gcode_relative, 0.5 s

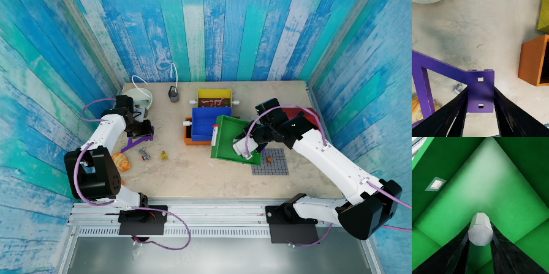R 241 -90 210, 24 56 -80, 64 53 56, 26. L 338 312 109, 30 -17 -94, 4 -98 20, 39. Camera -108 22 852, 49 3 -87, 1 -100 -2

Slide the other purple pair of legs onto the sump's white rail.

T1 G91 G1 X0.0 Y0.0 Z0.0 A0.0 B0.0 C0.0 S0.0
T2 G91 G1 X-41.3 Y-52.3 Z26.3 A-11.2 B-3.7 C-5.0 S0.0
